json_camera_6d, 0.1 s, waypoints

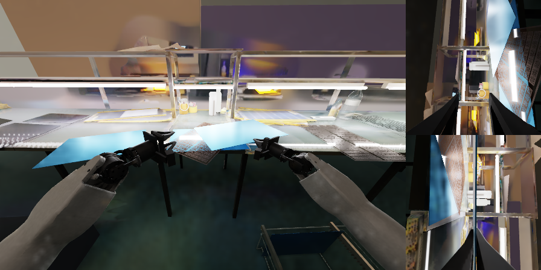R 259 26 639, -49 -36 79, -2 -91 -42, 3. L -115 12 490, 60 -35 72, -1 90 44, 40. Base. Camera 382, 0 -89 -45
{"right": {"position": [0.259, 0.026, 0.639], "rotation": [-0.871, 0.221, -0.439, -0.016, -0.906, -0.423], "gripper": 0.003}, "left": {"position": [-0.115, 0.012, 0.490], "rotation": [0.802, 0.268, -0.533, -0.006, 0.897, 0.442], "gripper": 0.040}, "base": [0.000, 0.000, 0.000]}

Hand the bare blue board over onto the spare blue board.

{"right": {"position": [0.192, 0.021, 0.647], "rotation": [-0.854, 0.234, -0.465, -0.017, -0.906, -0.424], "gripper": 0.000}, "left": {"position": [-0.115, 0.012, 0.490], "rotation": [0.806, 0.264, -0.529, -0.004, 0.897, 0.443], "gripper": 0.041}, "base": [0.000, 0.000, 0.001]}
